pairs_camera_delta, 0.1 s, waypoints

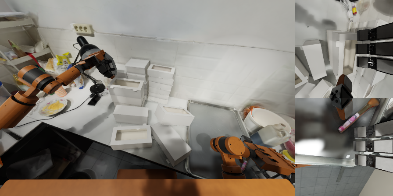R 562 378 561, -29 79 54, -49 -61 62, 40, tips -135 -54 130, -140 -99 129, -116 -127 127, -95 -154 115. L -227 -144 644, 43 77 48, -36 -35 87, 46, tips -133 60 128, -140 113 128, -116 139 128, -90 162 115. Base. Head 0 45. Camera 708, 0 -72 -70

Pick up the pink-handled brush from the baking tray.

R: position x=+1 y=+4 z=+4 rotation rx=+0.1 ry=-0.1 rz=-0.2 grip=-1 thumb thumb_x=+0 thumb_y=+0 thumb_z=+0 index index_x=+0 index_y=+0 index_z=-1 middle middle_x=+0 middle_y=+0 middle_z=+0 ring ring_x=+0 ring_y=+0 ring_z=+0 | L: position x=+0 y=+0 z=+0 rotation rx=+0.2 ry=-0.5 rz=+0.7 grip=-1 thumb thumb_x=+0 thumb_y=+0 thumb_z=+0 index index_x=+0 index_y=+0 index_z=+0 middle middle_x=-1 middle_y=+1 middle_z=+0 ring ring_x=-1 ring_y=+1 ring_z=+0 | base forward=+0 left=+0 turn_left=+0.0 | head pan=+0.0 tilt=-0.2
